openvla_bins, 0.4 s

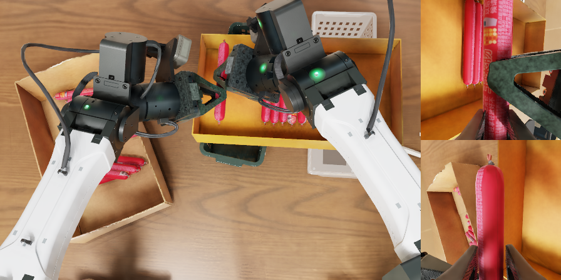R 23 -107 695, -59 -9 80, 78 20 60, 23. L 12 -73 687, 82 -13 55, 53 -17 -83, 16. Camera 875, -9 -21 -97

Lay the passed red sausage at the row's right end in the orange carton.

128 128 128 127 129 128 26 128 127 127 129 128 128 26
